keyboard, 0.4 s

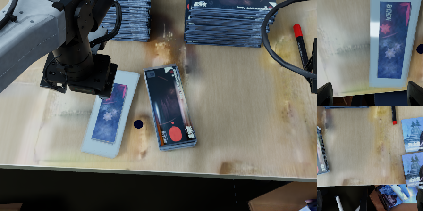R 276 395 261, 2 88 47, 100 -1 -4, 98. L -113 592 336, -1 100 6, 99 2 -15, 76. Camera 714, 4 89 46, 100 -5 0

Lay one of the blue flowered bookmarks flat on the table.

L> d21 f26 w8 k4 e1 j1 x1
